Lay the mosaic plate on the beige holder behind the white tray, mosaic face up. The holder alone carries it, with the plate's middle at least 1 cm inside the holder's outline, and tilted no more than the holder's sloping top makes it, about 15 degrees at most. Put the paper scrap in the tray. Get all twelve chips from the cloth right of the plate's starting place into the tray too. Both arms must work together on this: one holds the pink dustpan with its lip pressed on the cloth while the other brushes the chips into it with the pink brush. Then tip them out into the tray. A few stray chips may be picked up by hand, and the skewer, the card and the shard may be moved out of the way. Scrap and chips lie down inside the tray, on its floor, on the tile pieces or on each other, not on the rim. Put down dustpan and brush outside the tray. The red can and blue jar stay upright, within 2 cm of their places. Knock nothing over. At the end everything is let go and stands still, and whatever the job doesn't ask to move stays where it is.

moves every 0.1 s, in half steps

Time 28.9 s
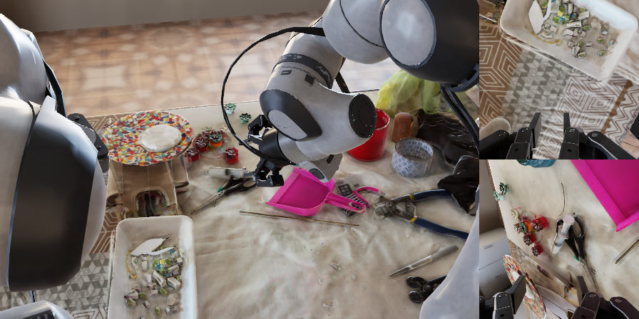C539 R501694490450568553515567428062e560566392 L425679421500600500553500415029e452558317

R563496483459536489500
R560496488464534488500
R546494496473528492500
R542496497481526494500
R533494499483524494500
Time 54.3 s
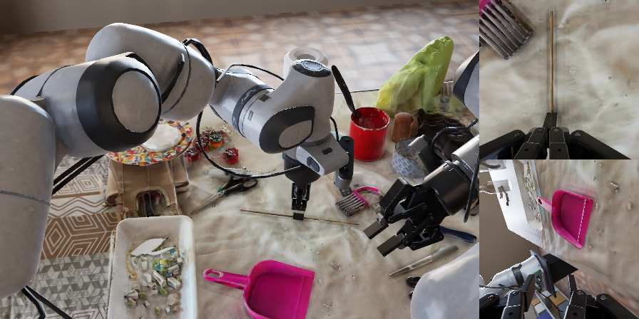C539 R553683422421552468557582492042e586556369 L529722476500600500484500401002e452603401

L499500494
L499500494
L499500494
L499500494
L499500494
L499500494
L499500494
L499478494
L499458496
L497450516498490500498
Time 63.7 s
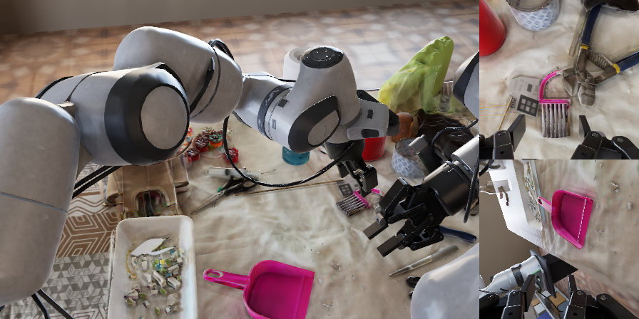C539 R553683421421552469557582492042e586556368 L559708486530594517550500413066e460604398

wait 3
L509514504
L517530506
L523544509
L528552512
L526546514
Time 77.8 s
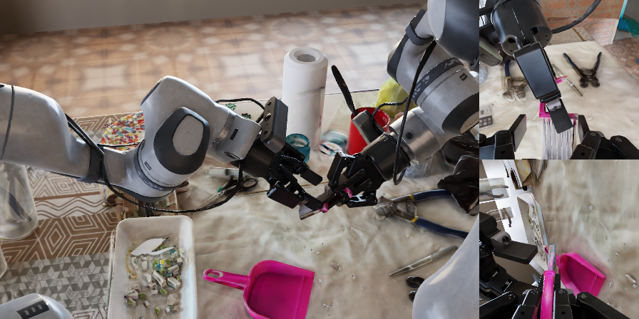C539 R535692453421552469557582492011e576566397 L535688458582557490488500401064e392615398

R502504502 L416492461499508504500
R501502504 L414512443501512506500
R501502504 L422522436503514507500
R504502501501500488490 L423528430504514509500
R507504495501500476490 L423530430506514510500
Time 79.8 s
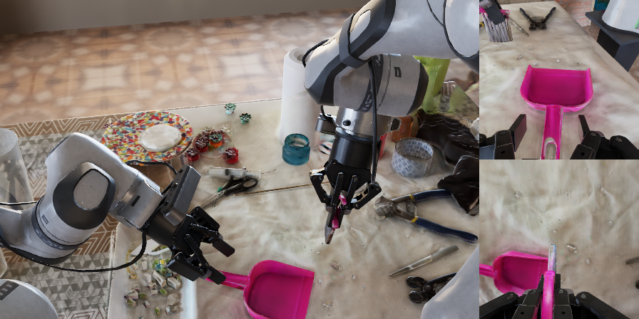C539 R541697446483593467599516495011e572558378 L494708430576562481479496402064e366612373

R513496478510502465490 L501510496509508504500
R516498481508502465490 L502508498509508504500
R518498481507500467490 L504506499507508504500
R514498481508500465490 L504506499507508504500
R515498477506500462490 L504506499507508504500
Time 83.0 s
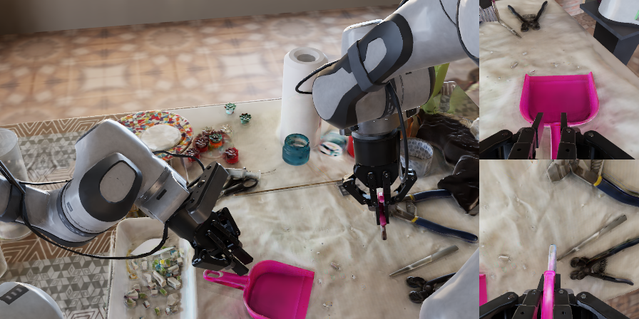C539 R565695448517595472598480492011e575557375 L504707430569569479470500405023e376606381

R584486526498494502490 L554488526515510544500
R585486531 L549492527517510547500
R587486533 L545496528519510545500
R585486535 L539500529519510545500
R589488535 L537506528519510545500
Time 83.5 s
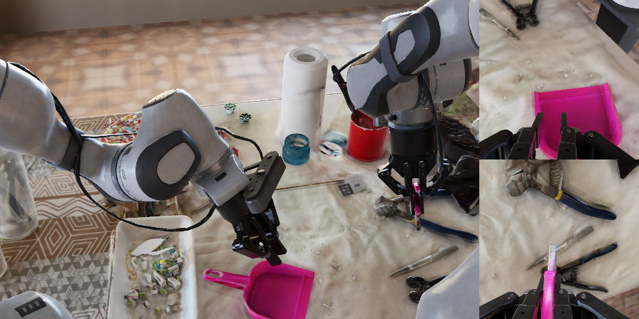C539 R582693452517595473598480493011e578557375 L518705433552583481462502407023e398593390

R590490538 L535510528519510545500
R586492537 L532510530517510545500
R584494537 L542510532519512547500
R582498538 L552510536522514552500
R559502531496496501490 L534508532517508543500
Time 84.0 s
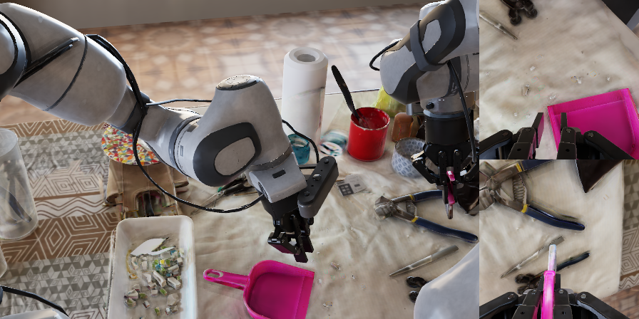C539 R597690456516595473598481492011e580557376 L530707436531594486453503412023e421586392

R549504529496496501490 L540506533519510543500
R541506527496496499490 L541506538521510545500
R530506523496496499490 L521508535517506536500
R524506520496494499490 L528516533517506536500
R521506519496494501490 L526526530515506534500
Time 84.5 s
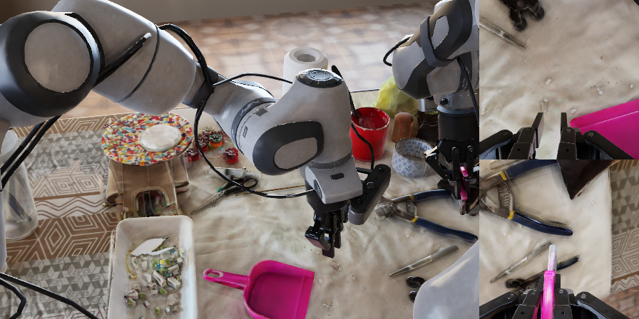C539 R602689458516595473598481492011e581558377 L542707440512599495445503416023e440586393

R517506516496494501490 L509528526510502529500
R515506516496496501490 L506542520506500522500
R511508515 L497554516503498515500
R509508514 L491564514501496513500
R509508514 L488558510498496510500
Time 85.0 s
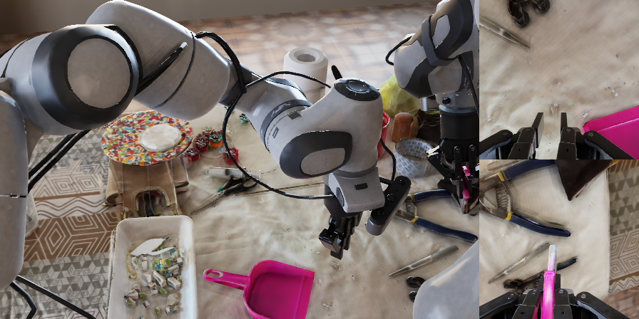C539 R603689459517595473598481493011e581558378 L545712442503600500443502418023e449589393

R510508512 L488554508498496508500
R508506512 L489546506498496508500
R502506509 L489542506499496506500
R497504505 L489540506499496506500
R491502502 L489536506499496506500
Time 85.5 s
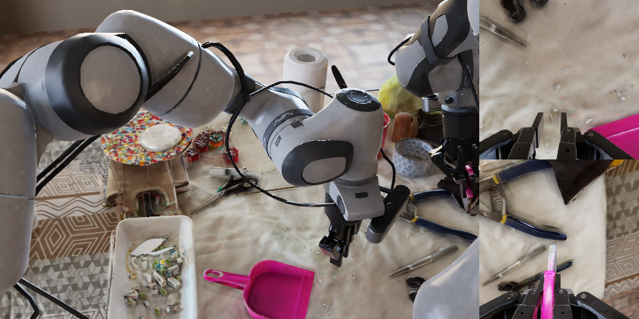C539 R605691460518594472598480495011e580559381 L546716443502600499443501418023e451592395

R490500500 L489538506501496506500
R492498498 L489538504501496504500
R497498497 L489538504501496504500
R498498498 L489532504
R498498498 L491528504
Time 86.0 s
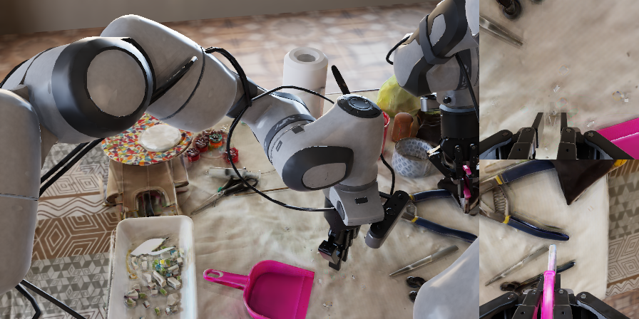C539 R604691461517594471598481495011e580559381 L545719443501600500443500418023e452594395

R498498498 L491524504
R498496498 L491522504
R498496498 L491522504
R498496498 L491522504
R498496498 L493520503
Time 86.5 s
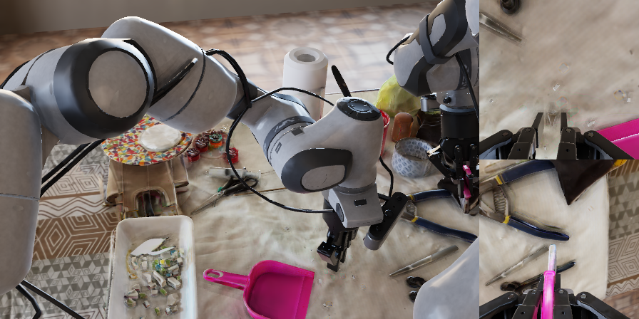C539 R604691460517594471598481495011e580559381 L545720443500600500443500418023e452594396

R498496498 L496514501
L500506502
L500500500
hold
hold
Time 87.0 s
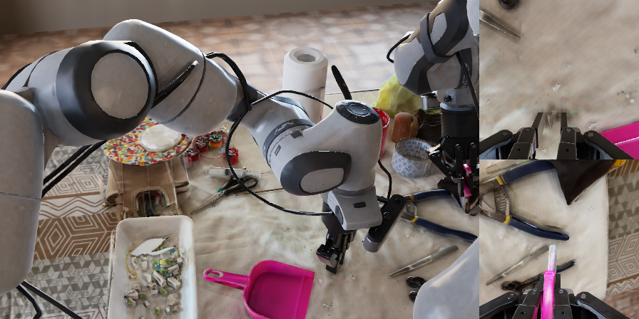C539 R604690460516594472598481494011e580559381 L544722443500600500444500417023e452595396

R498502498
R498504498
hold
hold
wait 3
L498500500500500500476
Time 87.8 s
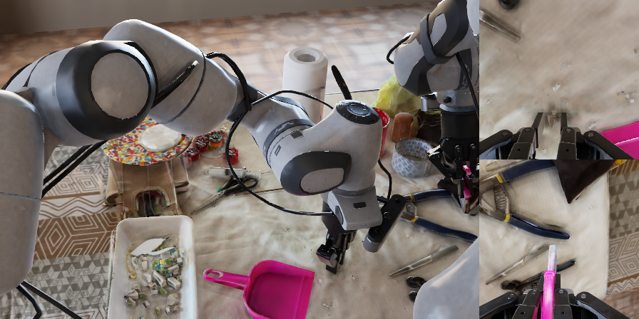C539 R604690460516594471598481495011e580559381 L544722443500600500444500417023e452595396

L498500500500500500476
L498500500500500500478
L498500500500500500488
L498500500500500500492
L498500500500500500492
L498500500500500500492
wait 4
L498474502
L495446503
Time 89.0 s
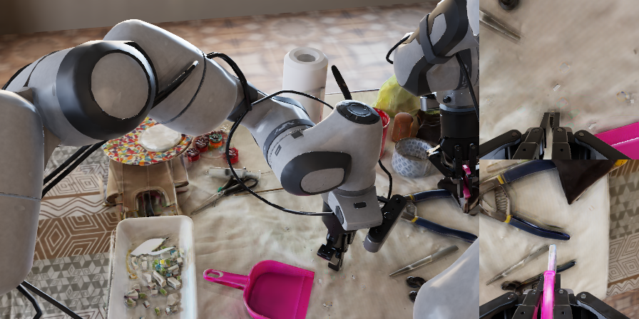C539 R604690460516594472598481495011e580559381 L544722443500600500444500417008e452595396

L478440526500498500492
L459438548498494502492
L453448547496494501492
L443464553493494503492
L443476555493496503492
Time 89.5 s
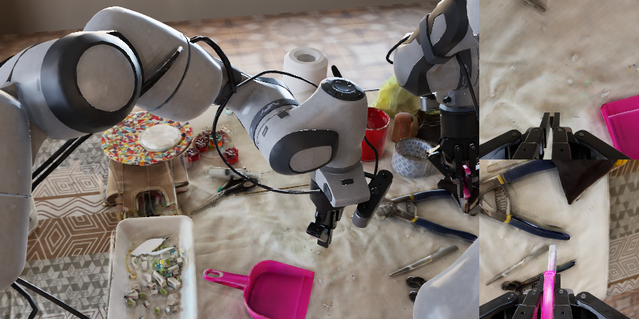C539 R604690460516595472598481495011e580559381 L539715453501600503449503414008e448592396

L442482561491496502492
L453484549491498502492
L454486553491498502492
L453488555491498502492
L450490563492496500492
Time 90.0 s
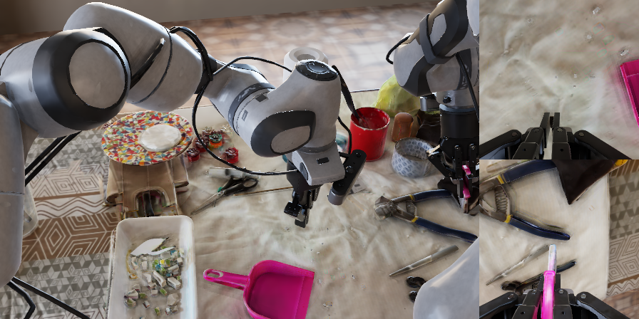C539 R604690460516594472598481495011e580559381 L528714465500600504453503412008e445593397

L460494551490498500492
L460496555490496500492
L457498558490496500492
L453498566490496498492
L464498554490498498492
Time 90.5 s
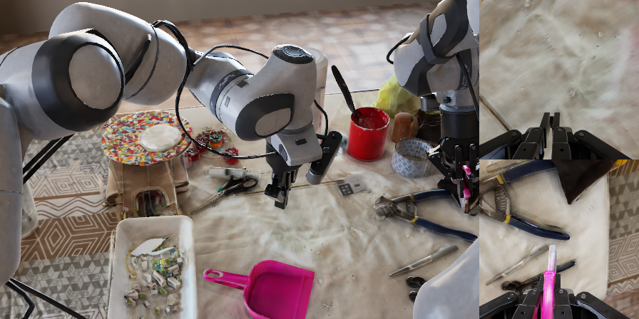C539 R604690460516595472598481495011e580559381 L519713478499600505457504410008e442595399

L464502552488498497492
L468504546488498497492
L470506545488498497492
L479506532488500497492
L488516520488500497492
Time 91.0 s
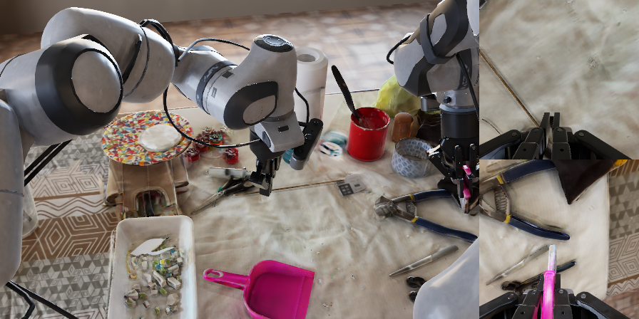C539 R604690460516595472598481495011e580559381 L512714487499600504460503408008e441599401

L494522509490502498492
L497526503490502498492
L502518502490504498492
L504516501492504498492
L506514501492504498492
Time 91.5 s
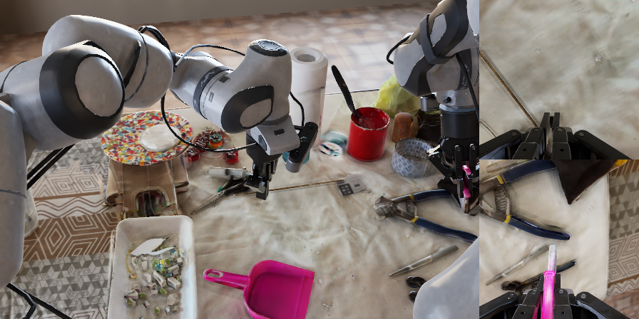C539 R604690460516595472598481495011e580559381 L511718488499600502461502408008e441602402

L506516501494504499492
L506518501494504499492
L508520502494504499492
L507516504495504497492
L507510504495504497492
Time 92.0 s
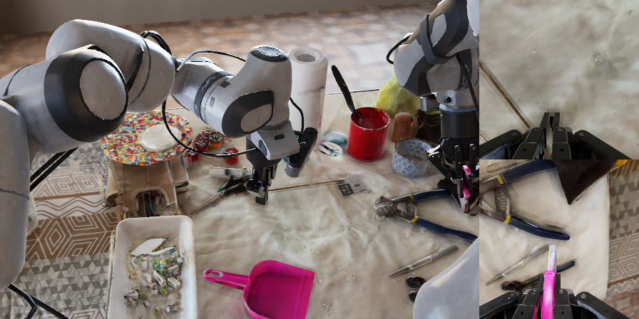C539 R604690460516595472598481495011e580559381 L510721487499600501461501408008e441604403

L507506504497504497492
L507502506497506497492
L509500506497506497492
L509500506497506497492
L507500504
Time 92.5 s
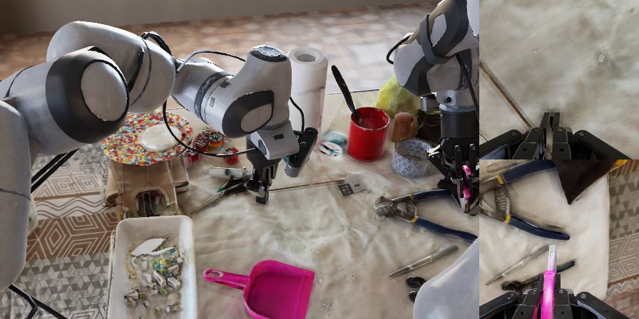C539 R604690460516595472598481495011e580559381 L511721488499600501460501409008e441604403

L504502499
L503502497
L499500496
L497498495
L497498495
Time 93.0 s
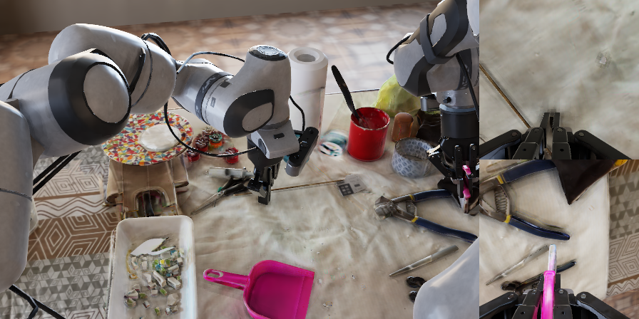C539 R604690460516595472598481495011e580559381 L512722488501600500459500409008e442605404

L497498497
L497498497
hold
hold
L498492500500498500536
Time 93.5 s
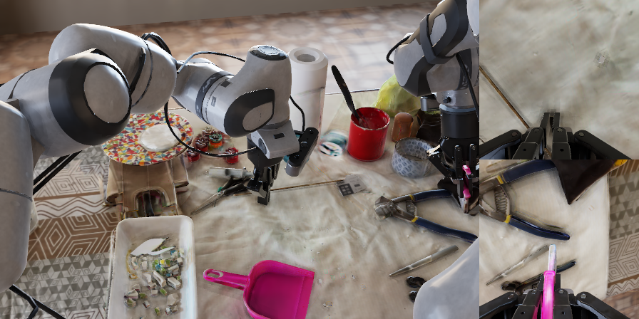C539 R604690460516595472598481495011e580559381 L512722488500600499459499409008e442605404

L498486500500498500536
L499456494500498500535
L499430485500500500526
L498420481500500500517
R473504502 L490418461497500493509
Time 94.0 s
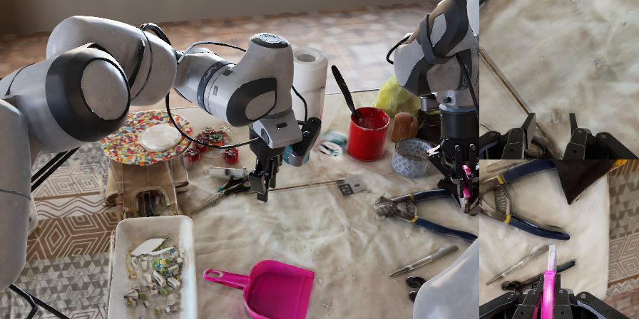C539 R604690460516595472598481494011e580559381 L513715488501600499460500408043e441602402

R443508506500498498490 L478426440495498485500
R419510507500496500490 L464448412491496476500
R406514508 L451466397489494467500
R425512506 L454482410492496472500
R429514507500498502490 L455490404493496468500
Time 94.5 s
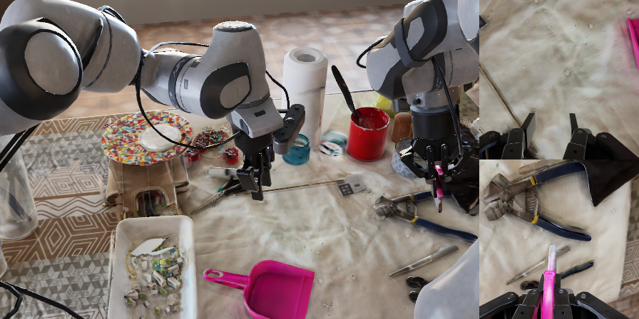C539 R592691461518594473598480497011e578559381 L510707479515599492462498407044e431593398

R428514509 L461492397493494466500
R437514509 L471490408497494469500
R428514509498498502490 L465488405497494469500
R424516512 L464486400495492466500
R432514514 L470486412496494471500
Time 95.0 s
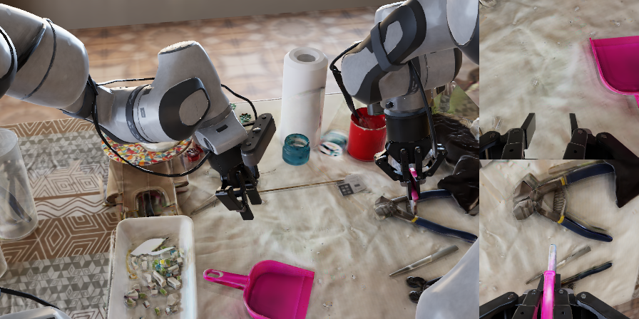C539 R579693462519594473598480499011e575559382 L505706463538591484466498406044e413589393

R427514515 L466486409497492469500
R423514516498498502490 L467486405495492466500
R433512516 L477486417496492471500
R427512515 L478488413497490467500
R423514516 L480486412496490462500
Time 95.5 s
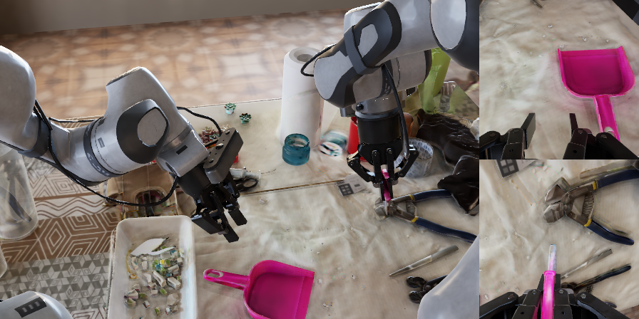C539 R567695463519595474598480501011e571561385 L498706448554582480469497405044e396589385

R433512514498500502490 L488486424497490465500
R425514515 L486488421496490462500
R415514514496498501490 L487488417494488460500
R432512512 L497486438499490469500
R436512511 L505502450501490476500
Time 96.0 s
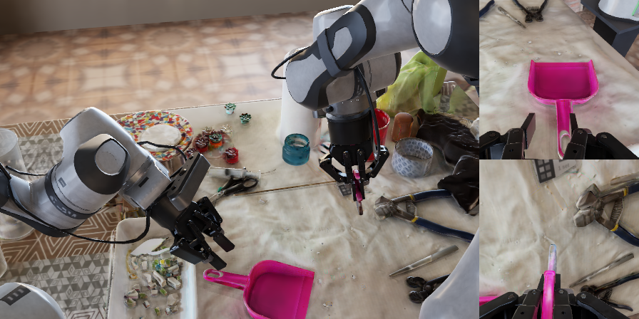C539 R555697465520595475598480502011e568562388 L493707434570568477472496404044e380596378

R445510511 L512516462503492484500
R458506507 L516514475506494491500
R462504506496500501490 L518522483507496495500
R467504503 L518524492508496500500
R473502502 L515518497508496502500
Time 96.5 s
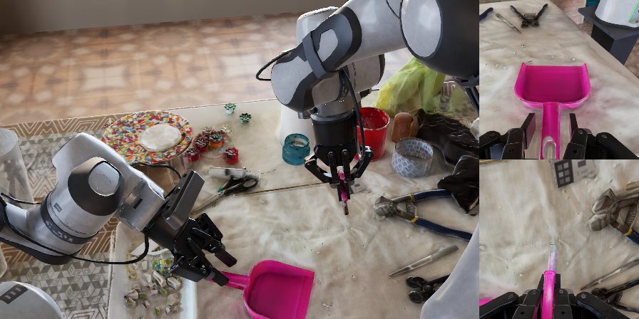C539 R549698466520595476598481503011e566563390 L495711429575562477473497404044e375602378

R475502501 L519520498508496502500
R480502500494502501490 L518518500507498504500
R482502500494502501490 L518518502509498504500
R484502499494502501490 L513512505509498504500
R486502499494502501490 L513510507510498502500
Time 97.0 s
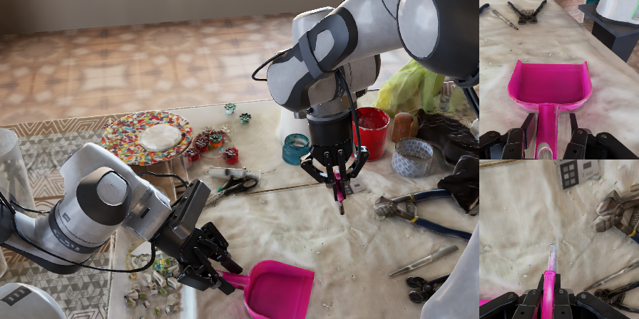C539 R547698467519595476598481503011e565564390 L497715428575562477473496404044e377604381

R488500497494502501490 L511510506510498502500
R488500497494502501490 L512512509510498502500
R488500497494502501490 L512514509510498502500
R490500498 L512512509510498502500
R496500499 L510506510508498502500
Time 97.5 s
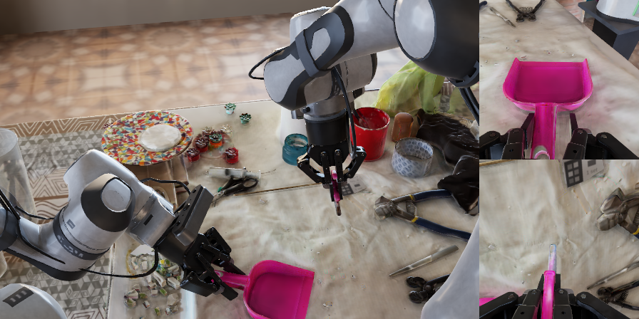C539 R545698466519595474598481503011e564564391 L499718427575562477473496404044e377606383

L508502512507498504500
R504500501 L505498513509498504500
R504498501 L505496513509498504500
L503496513509498504500
L503496513509498504500
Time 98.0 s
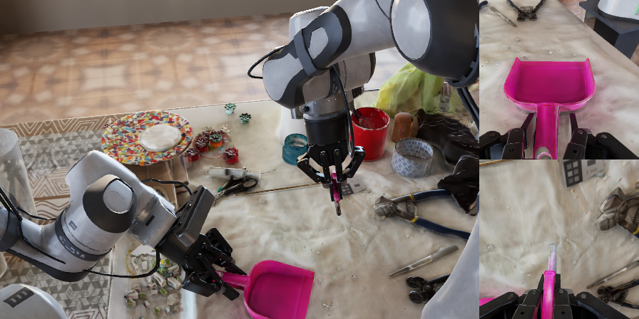C539 R545698467519594473598481502011e564565392 L499719428575563478474498404044e378606383

L502496509507498504500
L503496503
L502496498
L501496494
L499496494
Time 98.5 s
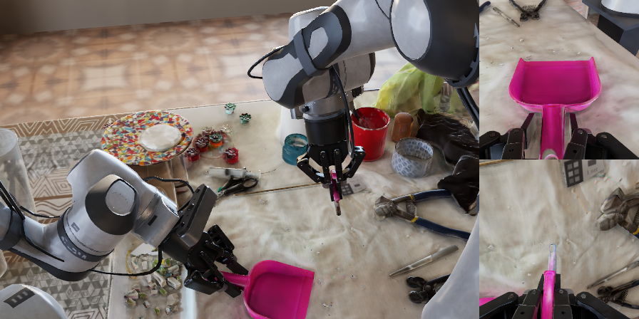C539 R545698467519594473598481503011e564565392 L500718429574564480474500403044e378606384

L497496495
L495496497
L494498499
L494498499
L494498499
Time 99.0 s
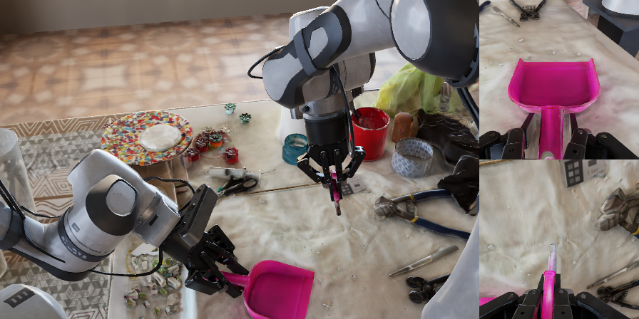C539 R545698467519594473598481503011e564565392 L500718429574564480474500403044e378606384

L494498499
L496498499
hold
hold
hold
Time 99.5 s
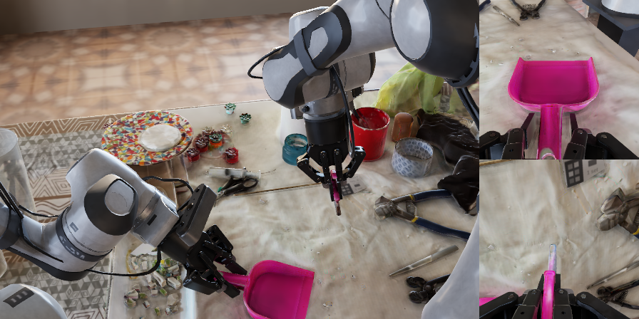C539 R545698467519594473598481503011e564565392 L499718428574565480475500403044e378605383

hold
L502500500500500498460
L502500500500500498460
L502500500500500500460
L502500500500500500468
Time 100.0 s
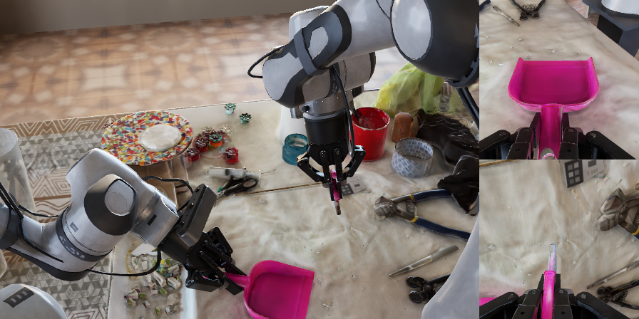C539 R545698467519594473598481503011e564565392 L499718428574564480475500403027e378605383

L502500500500500500472
L502500500500500500472
L502500500500500500472
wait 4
R500506500501500496490 L500486500
R498512500501500494490 L500474500
R496522501501500488490 L500464500
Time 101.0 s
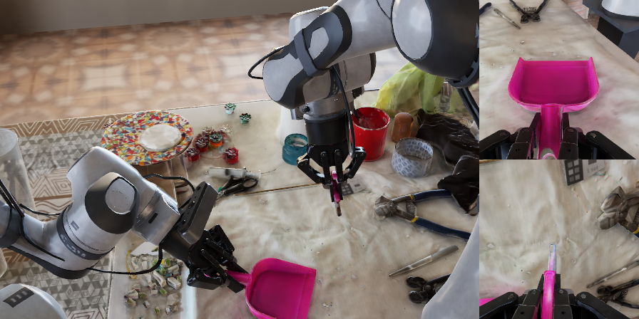C539 R545698466519594473598481503011e563565392 L500716429574564481475501403027e378605383

R495530505502500482490 L494462499
R494540509503500476490 L486472509
R496546511502500472490 L480484518
R497544516502500474490 L473490541496498507490
R497540522503500476490 L468492565496498507490
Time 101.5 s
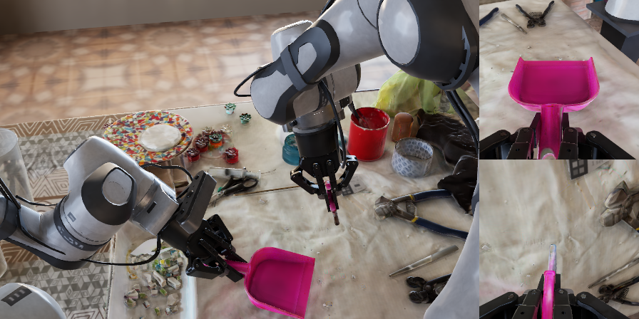C539 R544703464527592473596473504011e560567394 L499712432574565483476502403027e378603381

R501538523502500482490 L464490582496496509490
R503536523503500484490 L464490592498498510490
R505536524503502488490 L468490593497498512490
R505534524504500489490 L471492594497498512490
R503534525504500491490 L471494594496498511490
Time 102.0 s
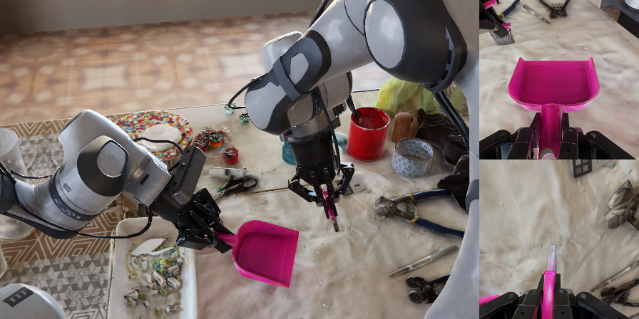C539 R544707464531591472595469504011e558569397 L493710448572568487479503402027e380601382

R503532525504500491490 L468498593495498513490
R500530527506500493490 L466502591496498511490
R500528527506500493490 L468502583496498511490
R500526527508500493490 L471504567494498509490
R500528527508500493490 L476506556494498509490
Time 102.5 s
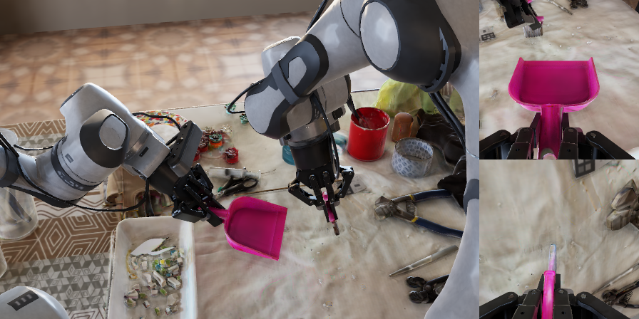C539 R544709464531590471595468504011e557570398 L489708463568572489482503402027e384601386

R500530527508500493490 L478506544494498507490
R501530525506500493490 L480508535494500507490
R501528525506500493490 L483516521493500505490
R501524525506500493490 L483524511493500505490
R498520526508500493490 L487528505493500503490
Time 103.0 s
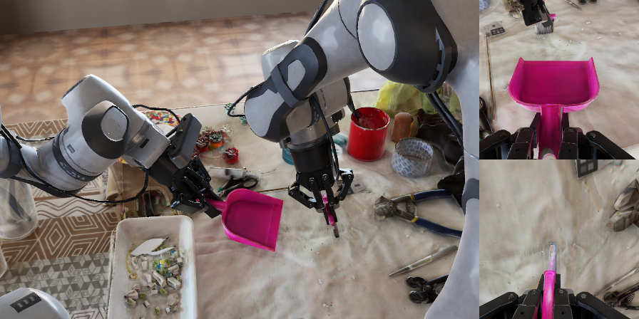C539 R544711463532590471595468504011e557571399 L488708467567573490483503402027e386601388

R498518526508500493490 L487530501493500503490
R498518526508500493490 L489530504493500503490
R500518520505500495490 L491528504
R499514514 L492528507
R500512508 L494522507
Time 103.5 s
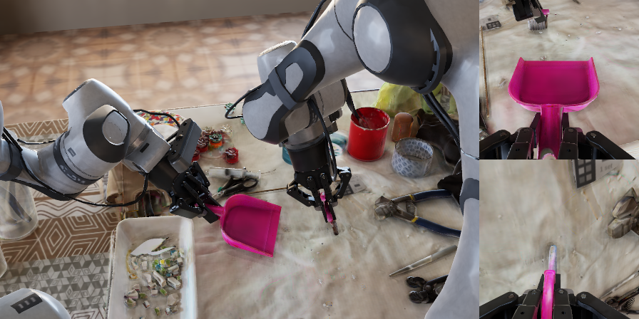C539 R544712466533590473594466503011e556572400 L487711467566574489482501402027e387601388

R501512506 L494520509
R501512504 L494516509
R502512502 L494516507
R502510502 L494516507
R502510502 L494516507
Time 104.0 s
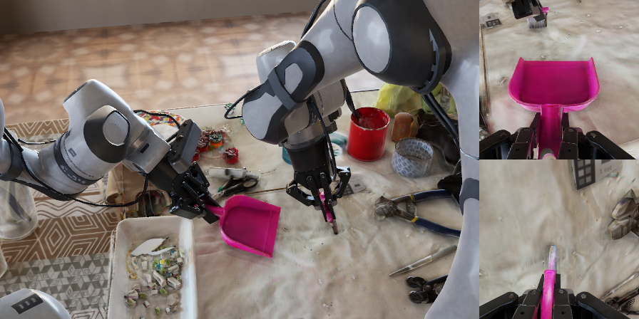C539 R544712467534590474594466502011e556572400 L487712467566575489483501402027e388602389

R502510502 L497514505
R502510500 L500508502
R502510500
R502510500
R502510500
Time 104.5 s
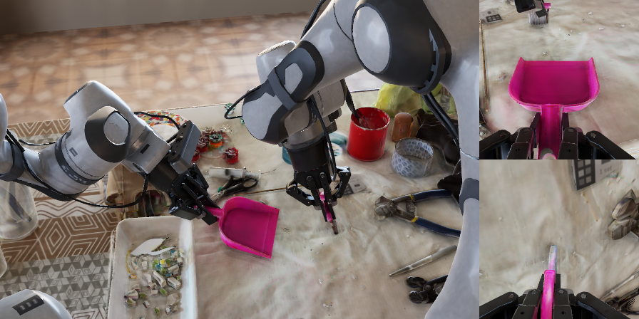C539 R544712467534590474594466503011e556572400 L486714468566574488483499401027e388602390

R502510500
R502510500
R502510500
R502510500
R502510500
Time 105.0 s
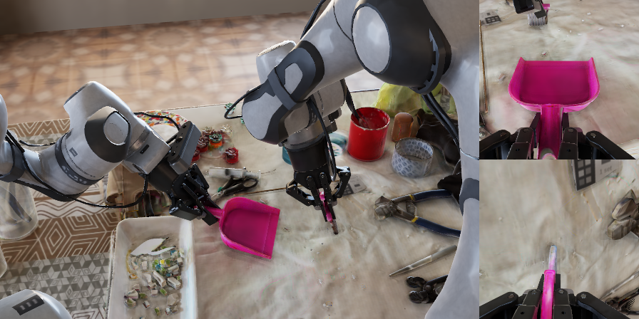C539 R544712467534590474594466503011e556572400 L486714468566574488483499402027e388603390

R498508502504498501490
R496504501508496500490
R491504502508496500490
R488504497506496501490
R485504495
